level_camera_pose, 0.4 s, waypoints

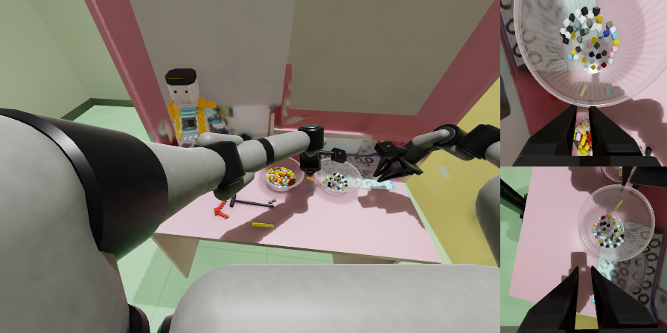R 407 462 405, -44 90 -5, -11 0 99, 20. L 220 524 488, 23 97 11, -17 15 -97, 19. Base. Camera 574, 0 71 70, 100 1 0
R602616351456590495489500599020 L555631372523597511483515403019 B500500500

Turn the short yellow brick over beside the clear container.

R602615351 L556634372523597511483515403018
